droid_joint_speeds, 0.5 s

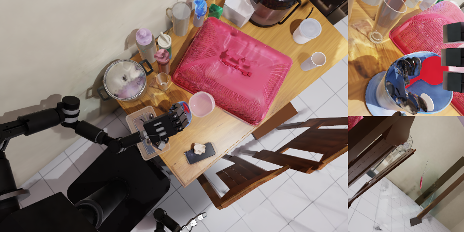R joints 96 -74 -122 -49 87 -127 -9, 342 -470 185, 93 -1 -35, 2 100 1, 114, tips -112 -40 144, -162 -174 130, -136 -195 131, -110 -214 123. L joints -126 -77 -26 76 -119 48 -67, 564 10 226, 26 25 -93, 93 21 31, 63, tips -111 58 136, -122 129 135, -98 150 135, -74 168 128. Camera 507 -60 1286, 8 8 -99, 69 -72 0

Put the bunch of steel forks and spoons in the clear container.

[0.00, 0.00, 0.00, 0.00, 0.00, 0.00, 0.00, 0.00, 0.000, 0.000, 0.000, 0.000, 0.000, 0.000, 0.000, 0.000, 0.000, 0.000, 0.000, 0.000, -0.02, 0.12, 0.04, -0.12, 0.22, -0.14, -0.25, 0.45, 0.000, 0.000, 0.000, 0.000, 0.000, 0.000, 0.000, 0.000, 0.000, 0.000, 0.000, 0.000]
